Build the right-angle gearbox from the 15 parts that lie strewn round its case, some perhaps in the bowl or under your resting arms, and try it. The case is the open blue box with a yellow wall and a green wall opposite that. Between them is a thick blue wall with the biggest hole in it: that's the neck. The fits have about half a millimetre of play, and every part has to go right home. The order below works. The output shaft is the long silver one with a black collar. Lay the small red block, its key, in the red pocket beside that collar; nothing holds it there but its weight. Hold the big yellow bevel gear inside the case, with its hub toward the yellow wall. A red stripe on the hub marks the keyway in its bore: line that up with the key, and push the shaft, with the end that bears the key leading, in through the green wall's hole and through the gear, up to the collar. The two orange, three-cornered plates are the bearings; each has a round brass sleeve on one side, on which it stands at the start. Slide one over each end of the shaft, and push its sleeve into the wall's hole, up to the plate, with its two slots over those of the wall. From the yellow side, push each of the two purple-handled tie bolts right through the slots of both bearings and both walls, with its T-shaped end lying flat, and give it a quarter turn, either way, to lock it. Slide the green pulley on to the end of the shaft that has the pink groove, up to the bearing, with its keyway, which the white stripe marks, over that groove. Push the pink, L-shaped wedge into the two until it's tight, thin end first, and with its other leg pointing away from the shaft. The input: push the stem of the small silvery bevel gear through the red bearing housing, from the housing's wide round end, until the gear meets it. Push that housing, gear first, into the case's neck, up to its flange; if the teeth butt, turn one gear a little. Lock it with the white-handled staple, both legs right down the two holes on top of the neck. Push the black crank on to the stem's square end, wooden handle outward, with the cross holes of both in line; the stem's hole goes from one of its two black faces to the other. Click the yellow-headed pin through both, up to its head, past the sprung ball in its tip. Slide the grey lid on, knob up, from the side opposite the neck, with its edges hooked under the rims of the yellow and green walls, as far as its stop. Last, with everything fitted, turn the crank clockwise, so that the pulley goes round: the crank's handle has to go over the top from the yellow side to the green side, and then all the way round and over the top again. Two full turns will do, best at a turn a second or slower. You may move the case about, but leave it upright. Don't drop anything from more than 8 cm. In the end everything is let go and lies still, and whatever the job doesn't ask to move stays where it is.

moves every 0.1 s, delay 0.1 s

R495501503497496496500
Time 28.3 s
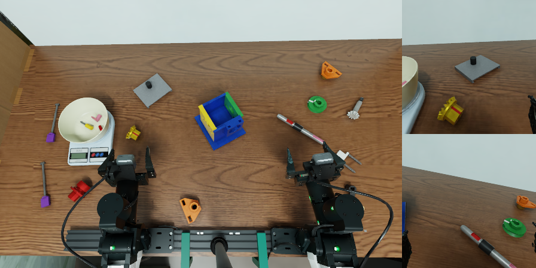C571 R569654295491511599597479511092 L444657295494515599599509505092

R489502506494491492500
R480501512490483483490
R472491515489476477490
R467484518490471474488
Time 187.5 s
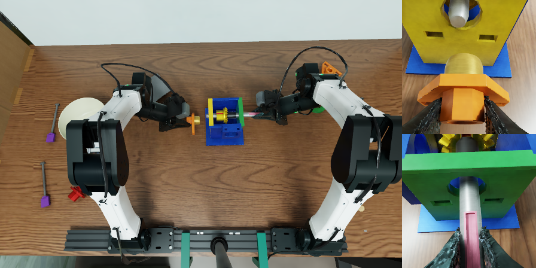C571 R538676329419559502499496600016 L485681327580560498502495400027

R500504497 L507486503503501495490
R501504497 L506486503503501496490
R501503497 L505487503503501496490
R500502498 L505487504504501496490
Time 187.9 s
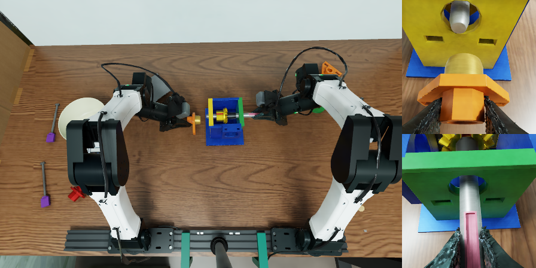C571 R538677329419559501499497600016 L486681327580560498501495400027

R500502498 L505487504504501496490
R500502498 L505487504504501496490
R501502498 L505487504503501496490
R501502498 L505489502502501496490
R500502498 L504492501502501496490
R500502498 L504494499501501496490
R500502498 L504495498501501496490
R500502498 L504495498501501496490
R501502498 L504495498501501496490
L504495498500501497490
L504495498500500497490
L503495499501500497490
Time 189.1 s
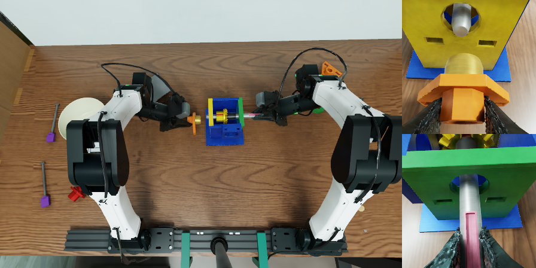C571 R538677329419559501499497600016 L486680327581559498501495400027

L503496498
L503496497
L503496497
L503496498
L503495498
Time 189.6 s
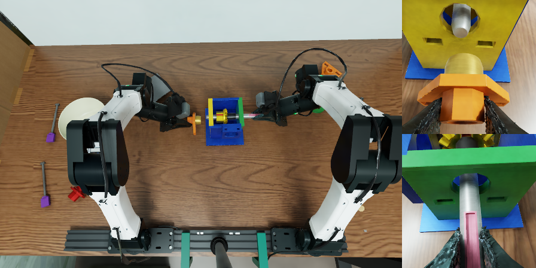C571 R538677329419559501499497600016 L486681326581558498501495400027

L502495499
L502495499
L502496499
L502496499
L502496499
L502496499
L502496499
L501496499
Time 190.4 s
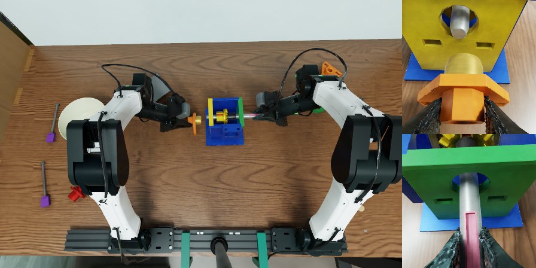C571 R538677329419559501500498600016 L486680326582558498501495400027

L501496499
L501496500
L501496500
L501496500
L500496500
L500496500
L500496500
L505492504503500500490
L509487507505500501490
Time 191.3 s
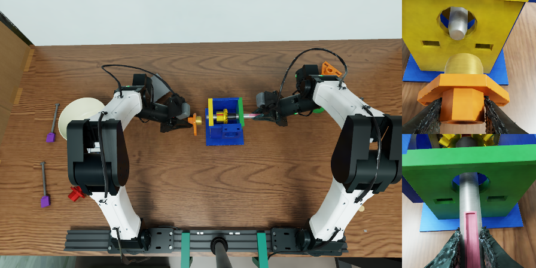C571 R538677329419559501500498600016 L487680326582557498501495400027

L509487506504500501490
L506487505503499501490
L501491505503498501490
L500492504502499501490
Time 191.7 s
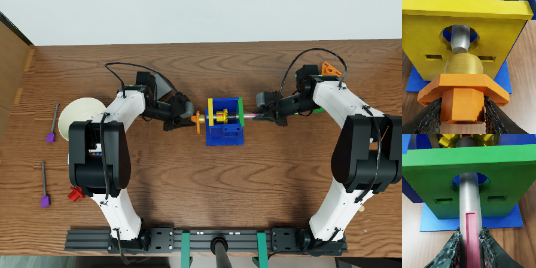C571 R538677329419559501500498600016 L489679327582557500501498400027

L499494502
L499494501
L499494502
L499494502
L499494502
L499494502
L499495502
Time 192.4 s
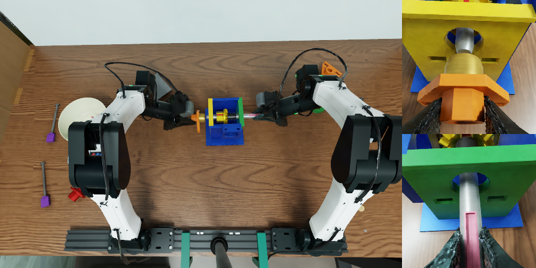C571 R538677329419559501500498600016 L489678327582557500501498400027

L499495503
L499497503
L499498503
L499498503
L499498503
L499498503
L499498503
L500498503
L500497503
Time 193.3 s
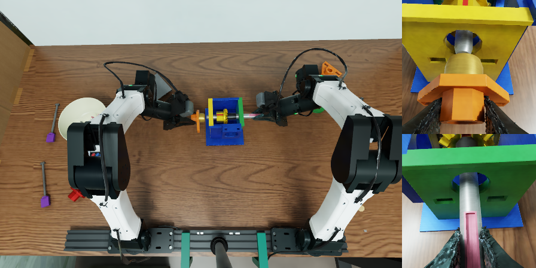C571 R538677329419559501500497600016 L489678327582557500501498400027

L500497503
L500497503
L500497503
L500498503
L500498502
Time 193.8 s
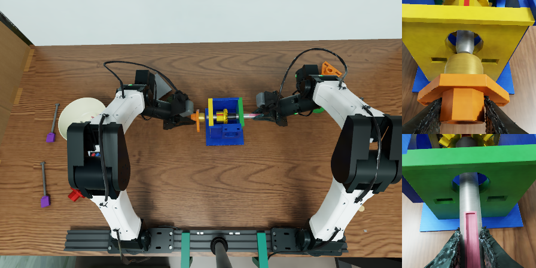C571 R538677329419559501500497600016 L489677328582557500501499400027

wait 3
L501499501
L502499501
L502499500
L502499500
hold
hold
